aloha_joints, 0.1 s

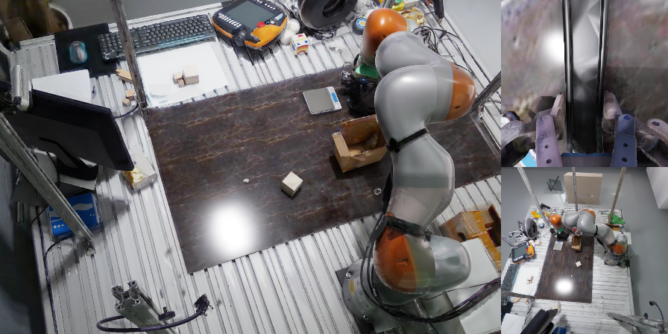R joints -17 61 -5 -56 3 55 13, 708 -258 13, 12 -7 -99, -54 -84 0, 39. Camera -88 536 1349, 40 -20 -89, -32 -94 7
[-0.294, 1.071, -0.091, -0.979, 0.055, 0.960, 0.235, 0.49]

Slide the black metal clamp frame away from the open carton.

[-0.292, 1.081, -0.095, -0.952, 0.056, 0.978, 0.250, 0.01]
